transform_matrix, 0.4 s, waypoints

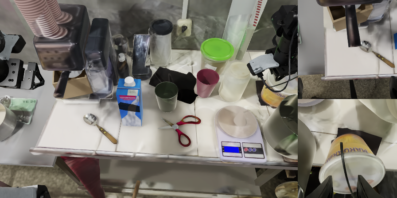R 452 -365 183, 14 -20 -97, 97 23 9, 29. L 274 401 317, 49 -1 -87, -3 -100 0, 98. Camera -86 16 721, 61 7 -79, 7 -100 -4
right matrix: -0.205 0.969 0.141 0.452 0.953 0.230 -0.197 -0.365 -0.223 0.095 -0.970 0.183; gripper: 0.029
left matrix: 0.871 -0.026 0.490 0.274 -0.025 -1.000 -0.009 0.401 0.490 -0.004 -0.872 0.317; gripper: 0.098

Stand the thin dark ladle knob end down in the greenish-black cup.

right matrix: -0.283 0.946 0.159 0.453 0.923 0.314 -0.221 -0.385 -0.259 0.084 -0.962 0.187; gripper: 0.028
